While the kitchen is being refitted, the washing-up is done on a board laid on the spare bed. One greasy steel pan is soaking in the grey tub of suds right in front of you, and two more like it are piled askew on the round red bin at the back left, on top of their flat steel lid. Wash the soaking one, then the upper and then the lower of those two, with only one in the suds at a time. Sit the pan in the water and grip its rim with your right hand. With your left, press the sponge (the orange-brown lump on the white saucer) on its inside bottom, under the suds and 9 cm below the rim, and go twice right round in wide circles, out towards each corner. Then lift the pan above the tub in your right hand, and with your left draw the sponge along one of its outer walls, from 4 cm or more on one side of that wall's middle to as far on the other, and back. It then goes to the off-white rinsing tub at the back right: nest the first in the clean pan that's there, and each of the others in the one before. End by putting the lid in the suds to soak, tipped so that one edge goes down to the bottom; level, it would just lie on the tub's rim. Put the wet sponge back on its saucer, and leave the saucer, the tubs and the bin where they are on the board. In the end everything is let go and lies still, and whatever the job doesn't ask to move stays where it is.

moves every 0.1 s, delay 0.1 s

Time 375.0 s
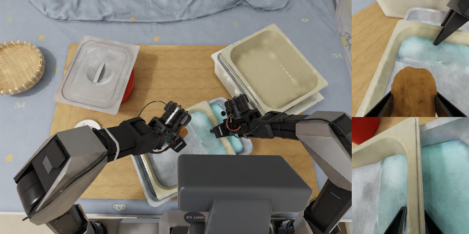C574 R539672286456589507583538540016 L503657280529593523565499424045

L499499502
hold
hold
hold
hold
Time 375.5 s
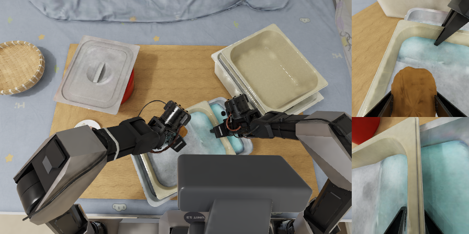C574 R539672286456589507583538540016 L503657280528593523566499425045

L502514500500504501490
L505529501500507501490
L506549499499511501490
L506562497498513502490
L504556498498509503490
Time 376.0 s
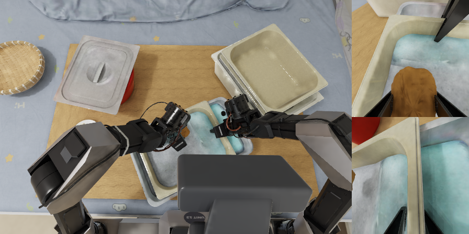C574 R539672286456589507583538540016 L506667282532592522557500418045

L503545499498506503490
L504534500498503501490
L504528503
L489518495
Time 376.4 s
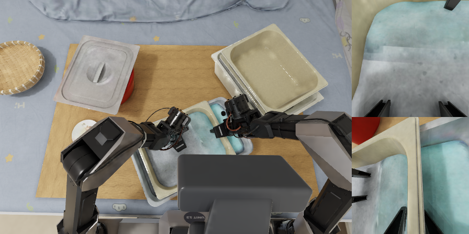C574 R539672286456589507583538540016 L508683282532593519551500414045

L473510487
L455505476
L442506467498500504490
L458507451497500504490
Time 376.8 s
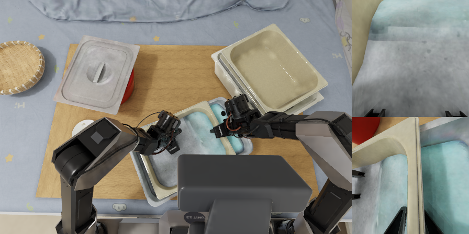C574 R539672286456589507583538540016 L500684279536591521550500413045

L480507439496500504490
L506507433496502504490
L520507432495504503490
L539506457495505502490
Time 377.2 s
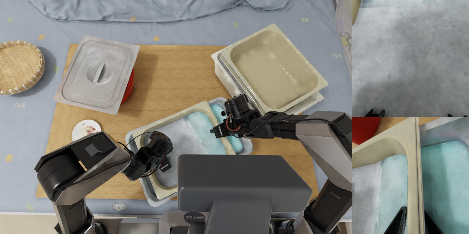C574 R539672286456589507583538540016 L495684262532592524554503416045

L549506484496505502490
L557505506498503500490
L559505516
L557505524500501499490
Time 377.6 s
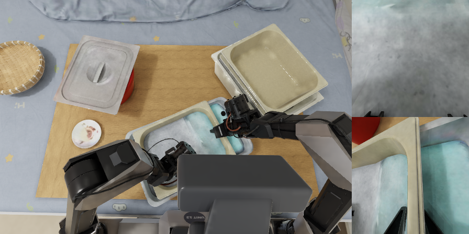C574 R539672286456589507583538540016 L513684258532593519551500414045

L556505527501501497490
L533506538501501497490
L510507547
L484506555
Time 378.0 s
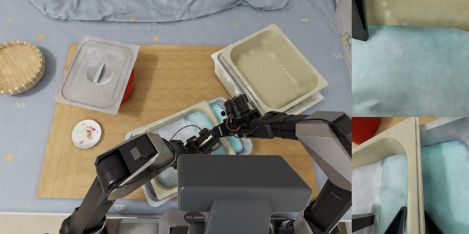C574 R539672286456589507583538540016 L531683272537591518548498412045

L470507556501498502490
L453507529499498504490
L443507505498498505490
L436507483497499505490
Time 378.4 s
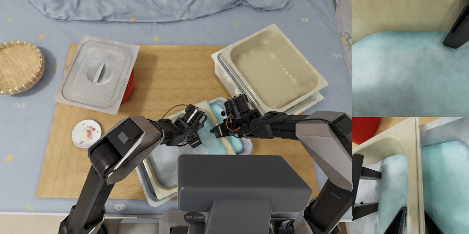C574 R539672286456589507583538540016 L520683286537591520549499413045

L435507473497499505490
L436506466497500505490
L437506463497500504490
L460506451497500503490
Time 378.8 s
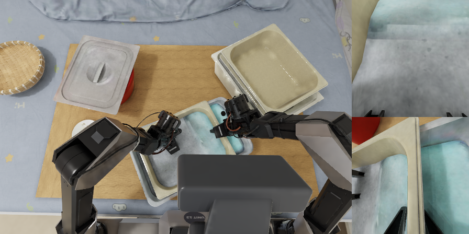C574 R539672286456589507583538540016 L499684279535591521550501413045

L481506441497500503490
L507506434496502503490
L520506433495503503490
L538505458496505502490
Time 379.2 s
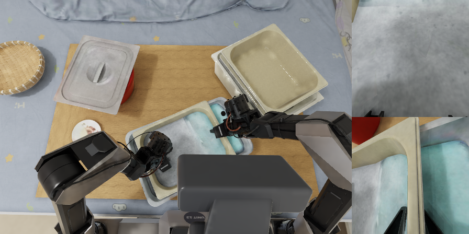C574 R539672286456589507583538540016 L495684262532592523554502416045

L550505484497505502490
L558505507498503501490
L559505516
L556505523500501499490
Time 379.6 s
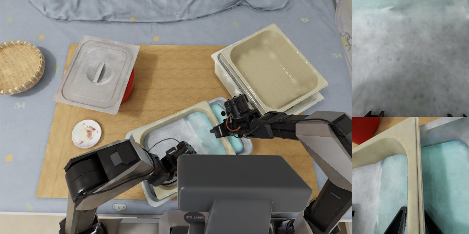C574 R539672286456589507583538540016 L514684258532593519551500414045

L554505526501501497490
L531506537
L510507548501500498490
L485506555
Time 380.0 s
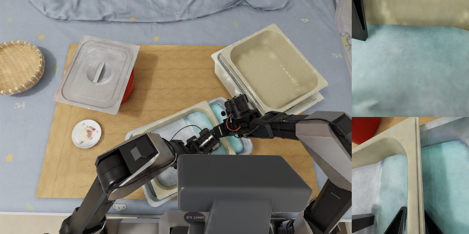C574 R539672286456589507583538540016 L531683270536591519548499413045

L470507555
L453507529498499504490
L441507506498498506490
L436507484497499506490
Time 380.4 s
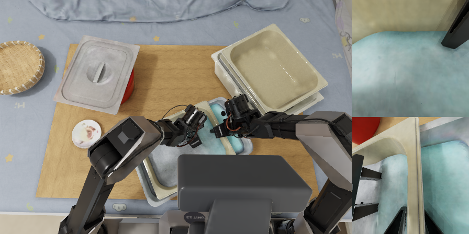C574 R539672286456589507583538540016 L521683286537590521549499413045

L435507473497500505490
L436506466497500504490
L437506463497499504490
L457506456497499504490
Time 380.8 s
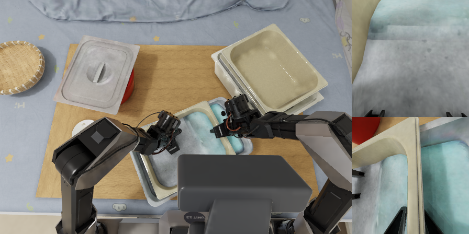C574 R539672286456589507583538540016 L499684279536591521550501413045

L476506451497500504490
L489490464496502503490
L493474479495503503490
L497450496
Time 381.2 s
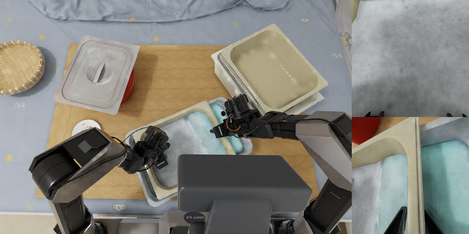C574 R539672286456589507583538540016 L490683265531594517550499413045

L503431507504499497490
L496426506505500496490
L487428503504501496490
R500496500 L466445496504502496490
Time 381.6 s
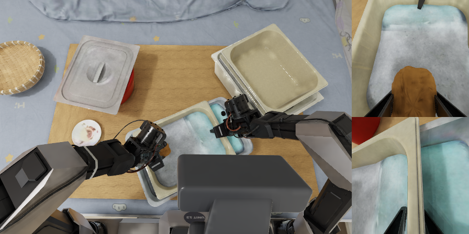C574 R539672286456589507583538540016 L487662264529594515550498413045

R500492500 L450459491505502495490
R501487500 L437473485503501497490
R501483500499500501490 L436478484503501497490
R500471500 L444482488503499498490
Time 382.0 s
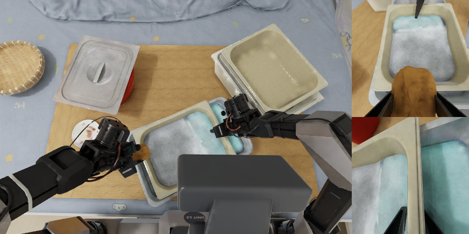C574 R539671287457590506584537540016 L466647258536592515542498409045

R498462499500500503490 L453486490503497499490
R496452499501500504490 L474492496503497500490
R494445500501500505490 L489497499501497501490
R493441501502499506490
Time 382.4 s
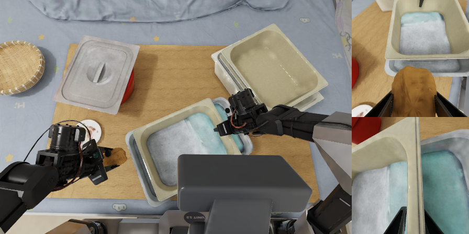C574 R541662285458591504584537538016 L454644256536592518544500410045

R492440504503500507490
R491445506504500507490
R491449507505500507490
R490463511506501507490
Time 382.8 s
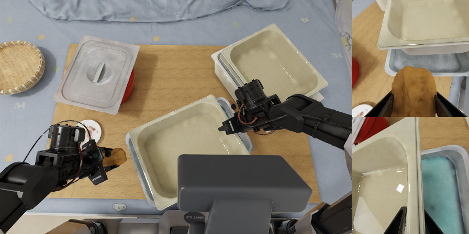C574 R541648283458591499584539538016 L454644255536592518544500410045

R491473511507502507490
R492481509506501506490
R493483507505501506490
R493483508505501506490
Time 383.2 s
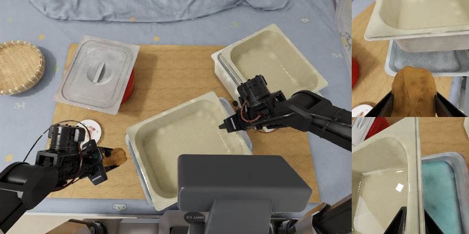C574 R541644284457590500584540538016 L454644255536592518544500410045

R493483508505501506490
R494485507505501505490
R496490505503500503490
R498496502
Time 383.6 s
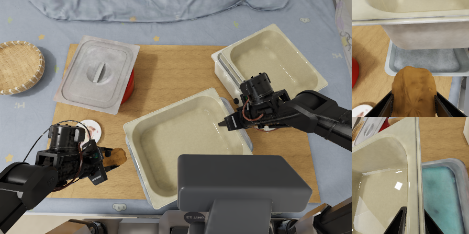C574 R539640285453588504582542539016 L454644255536592518544500410045

hold
hold
hold
L510499505
L520498510499500501490
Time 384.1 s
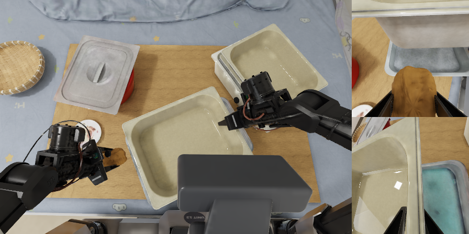C574 R539640286452588504582542539016 L454644256536592518544500410045

L527497514
L528499514499502501490
L523501511
L519502508
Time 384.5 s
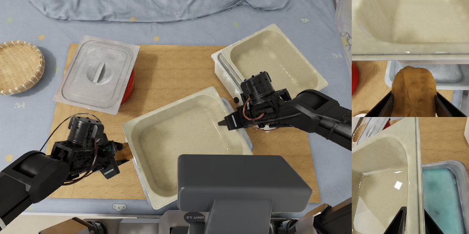C574 R539640286452588504582542539016 L463642260535592518545500411045

L516503493
L516502479
L519501467
L521498464501503498490
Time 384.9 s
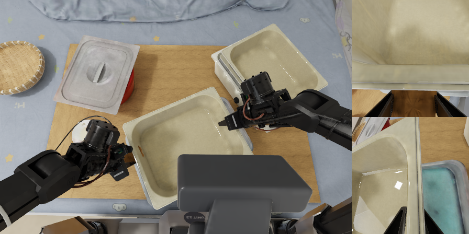C574 R539640286453588504582542540016 L468644256532593517546500411045

L521497463501503498490
L522497463501503498490
L521498466501503498490
L520498467500504498490
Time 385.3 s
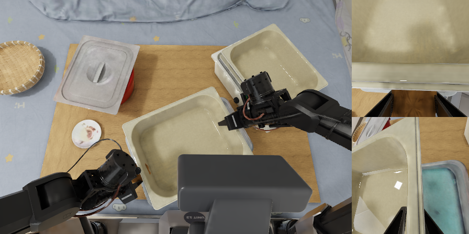C574 R539640286452588504581542540016 L474644243531593518547501412045

L514498480500504498490
L508499491500504498490
L499500510
L493500523
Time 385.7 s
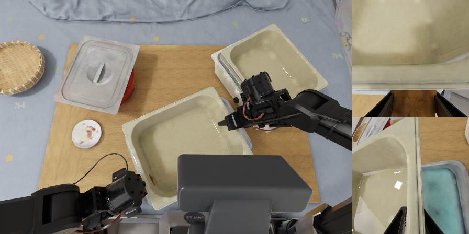C574 R539640286452588504581542540016 L478643237533593516543500410045

L487499536501496499490
R501500497 L485498541502495499490
R501501496 L484497543502495499490
R501500497 L484498543502496499490
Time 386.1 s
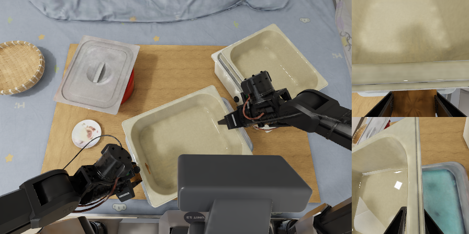C574 R539639286452588505582542539016 L472643247534593514541499409045

R500500498 L485499541502496500490
L486500539501496501490
L485500522
L482501507
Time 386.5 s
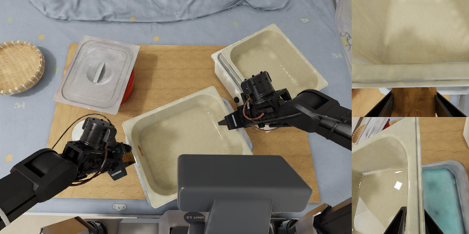C574 R539640286452588504582542539016 L466643260534593516542500409045

L480500497
L478499493
R508496504501505499490 L473503501500493500490
R516492506501508499490 L468508510499487501490
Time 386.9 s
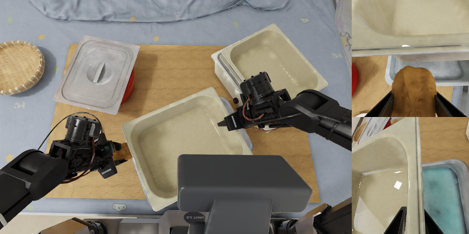C574 R539639285452588503581543539016 L459643260534592517544500410044

R530484511501513499490 L456514519498480503490
R541477513501518500490 L447517523498477503490
R551471517502523500490 L442522524497475503490
R554465519503524500490 L441524524496474502490
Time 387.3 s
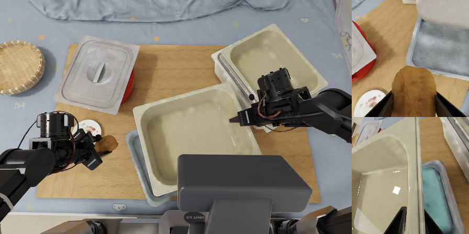C574 R549634288454588510587542524016 L442646267527593525565501424044

R557468520503526499490 L443525523496475502490
R557472521504528499490 L443526524496475502490
R555480521503528499490 L452523520496480501490
R552486520502528499490 L461520516496484501490
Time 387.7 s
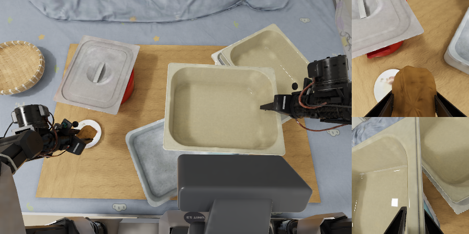C574 R570624295461588527591542493016 L421654275516594529586502448044

R550493521503528498490 L479513508498491500490
R549497521503528498490 L492507503499497500490
R547499521503527497490 L498504499
R546501521502527497490 L499502500
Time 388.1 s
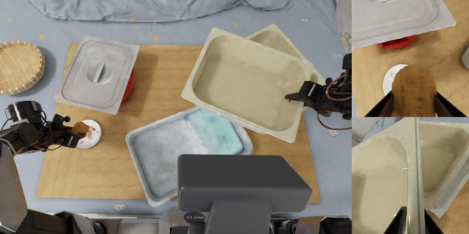C574 R588622302474588539582542461016 L413658279513595529590501457044

R544504523502527497490
R543505525503527497490
R538505525503525497490
R534505524502522497490
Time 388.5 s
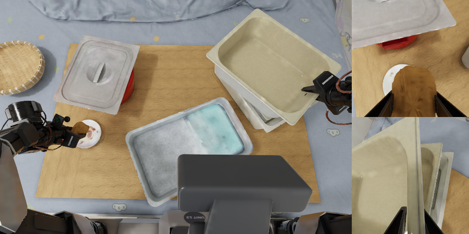C574 R602624309491589545564540434016 L413658279513595529591501458044

R527504521503517497490
R522503518503514497490
R515499511503508497490
R510496508503504497490
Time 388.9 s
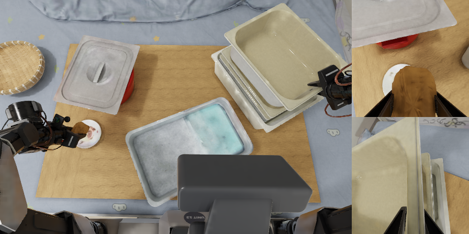C574 R609628314501589545549539422016 L413658279513595528591500458044

R508493506503502497490
R508493506503502497490
R508493506504502497490
R508494506504502497490
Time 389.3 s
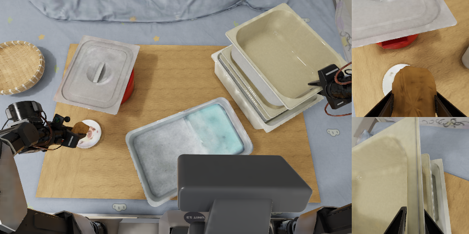C574 R610628315501589545549539422016 L413658279513595528591500458044

R507495504503502498490
R504497501
R502497500
R501498500
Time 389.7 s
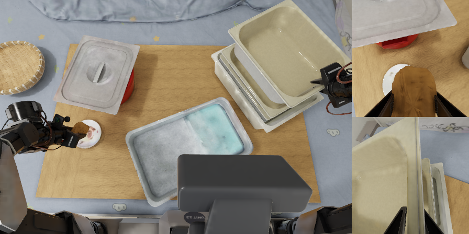C574 R611627316504588547548540422016 L413658279513595528591500458044

hold
hold
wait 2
R500509500 L496512503
R500517500 L492523506
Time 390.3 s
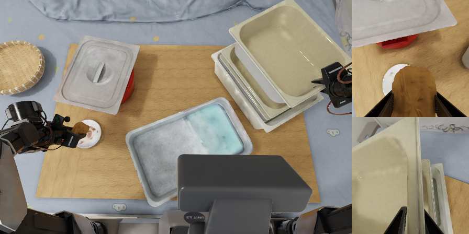C574 R611627316504587548548541422016 L413658279513595529591501458044

R500523498 L489538505
R499525497 L487546504497499499490
R499524499 L490543502497499499490
R500524500 L494537500497499498490
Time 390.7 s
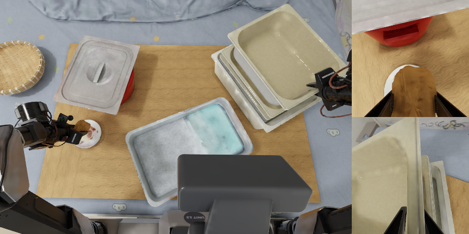C574 R612634316505587549548541422016 L408671283512594531591502458044

R500525499 L497529498
R499525498 L498524498
R499517499499500500514 L499522497
R500508499499500500513 L500522497
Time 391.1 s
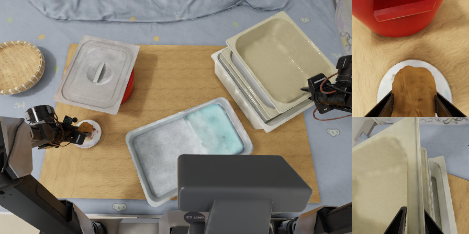C574 R612641316504587549548542423017 L406681284512595530591501459044

R500504498498499500509 L501515497499500500521
R499510494495499500500 L502507496498500500521
R498500487495499500500 L502502498499500500515
R498488481495500500500
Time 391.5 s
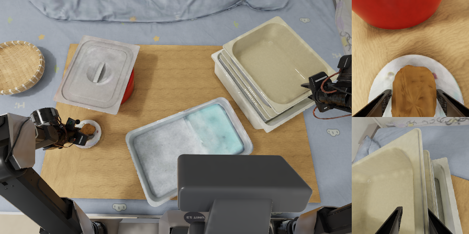C574 R612639317504585552547544424027 L406685283512595529591501459062

R498475475496500500500 L502485498
R497469473497499500500 L503469497
R497466472497499500527 L507450497
R499466471496500499527 L511438496503501501500
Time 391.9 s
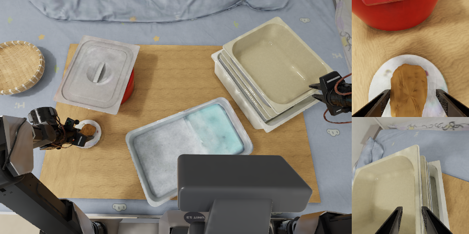C574 R611627311503585552548545424033 L408680281514596526591498459063

R500473473496500499540 L515434508506499501500
R499477476496500500528 L517435522509497500500
R500492483495501500515 L516447542511496499500
R501504491495500500500 L513460555512495498500
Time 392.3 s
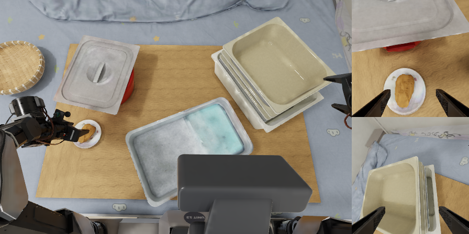C574 R610613303504584554548546425079 L413657285513594532593499464063

R501513493494500500500 L511471563512495498500
R502515493493500500500 L510480562510494497500
R501514493493500500500 L511488564509494497488
R501514493493501500500 L510493565508494497488
